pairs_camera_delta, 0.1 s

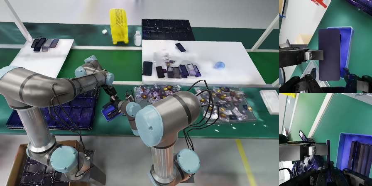R -190 69 1065, -54 -6 84, 46 82 35, 8. L -176 37 1103, 45 82 35, -54 -6 84, 67. Camera 1039, 3 -57 -82

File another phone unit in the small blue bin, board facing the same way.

R: position x=+0 y=+0 z=+0 rotation rx=+0.1 ry=+0.0 rz=+0.0 grip=-8 | L: position x=-2 y=-3 z=-2 rotation rx=+0.0 ry=+0.1 rz=+0.0 grip=-1
